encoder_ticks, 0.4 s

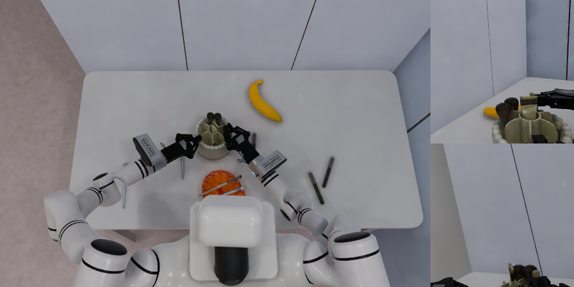R joints 18 124 -130 -32 18 -56 18, 440 -25 141, 82 58 3, 57 -80 -18, 10. L joints -28 -92 155 49 157 -47 -208, 411 67 126, 53 -81 -24, -84 -54 0, 0. Camera -35 30 1269, 35 -1 -94, -3 -100 0
2253,3460,569,1680,2253,1416,2251,10,1734,1000,3811,2602,3838,1508,-315,0

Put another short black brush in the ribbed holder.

2231,3450,560,1664,2248,1412,2252,20,1735,1002,3812,2613,3838,1524,-313,0
